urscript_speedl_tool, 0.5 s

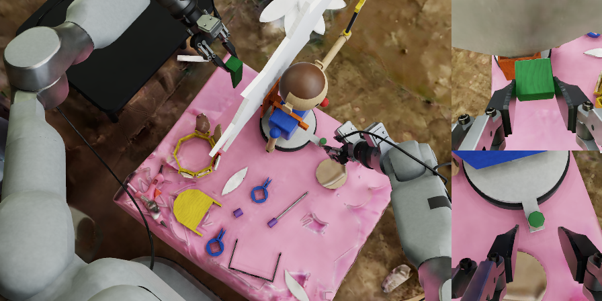R 276 1195 340, -32 87 39, 77 0 63, 41. L 12 1069 509, 58 69 -43, -60 1 -80, 34. Camera 1275, 0 97 26, 100 0 0

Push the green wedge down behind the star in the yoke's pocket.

speedl(in_tool([0.000, 0.000, 0.000, 0.00, 0.00, 0.00]), a=5) # right
rq_move(152) # right
speedl(in_tool([-0.007, -0.021, 0.005, 0.03, 0.00, -0.01]), a=5) # left
rq_move(255) # left
